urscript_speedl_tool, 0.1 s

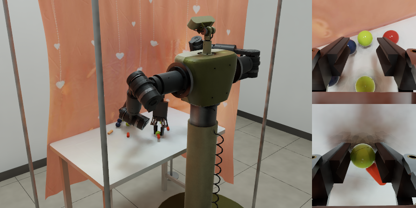R 17 836 1769, -5 98 -17, 87 -4 -50, 33. L -206 792 1969, -34 70 63, 91 8 41, 39. Camera 863, 0 34 94, 100 0 0

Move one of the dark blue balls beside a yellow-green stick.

speedl(in_tool([0.000, 0.000, 0.000, 0.00, 0.00, 0.00]), a=5) # right
rq_move(172) # right
speedl(in_tool([0.004, -0.032, -0.040, -0.52, 0.49, 0.06]), a=5) # left
rq_move(113) # left
